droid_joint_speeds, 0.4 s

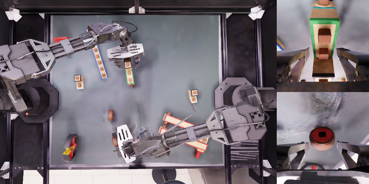R joints 20 35 -10 -4 38 -172, -193 95 49, -13 44 -89, -96 -26 1, 52. L joints 30 31 -6 -23 72 -64, 153 38 45, -41 -8 -91, 16 -99 1, 54. Camera 0 -1 846, 4 -1 -100, -1 -100 1

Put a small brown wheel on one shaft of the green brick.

[0.00, 0.00, 0.00, 0.00, 0.00, 0.00, 0.00, 0.00, -0.01, 0.01, 0.00, -0.01, 0.00, 0.00]
